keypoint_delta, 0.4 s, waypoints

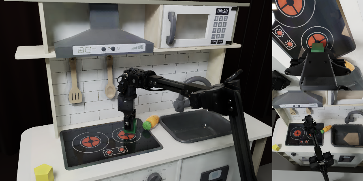R -8 356 614, 1 100 3, 16 -3 99, 26. Camera 401, 1 37 93, 100 -3 0

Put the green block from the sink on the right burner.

R495514501507499520499501469
